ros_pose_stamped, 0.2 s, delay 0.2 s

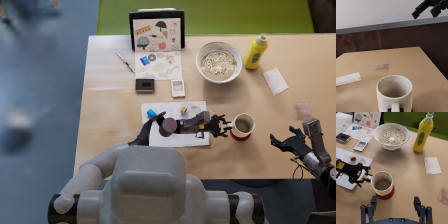R 262 -431 260, 75 31 -58, 38 -92 0, 71. L 350 -282 84, 10 -97 -22, -99 -8 -8, 15. Camera -49 -28 1262, 36 -1 -93, 0 -100 1
right_pose: {position: {x: 0.2616, y: -0.4314, z: 0.2600}, orientation: {x: -0.872, y: -0.172, z: -0.450, w: 0.090}}
right_gripper: {position: 0.0706}
left_pose: {position: {x: 0.3502, y: -0.2817, z: 0.0845}, orientation: {x: 0.558, y: -0.546, z: 0.479, w: 0.401}}
left_gripper: {position: 0.0154}

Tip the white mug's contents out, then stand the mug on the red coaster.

left_pose: {position: {x: 0.3470, y: -0.2893, z: 0.0771}, orientation: {x: 0.577, y: -0.526, z: 0.472, w: 0.410}}
left_gripper: {position: 0.0000}
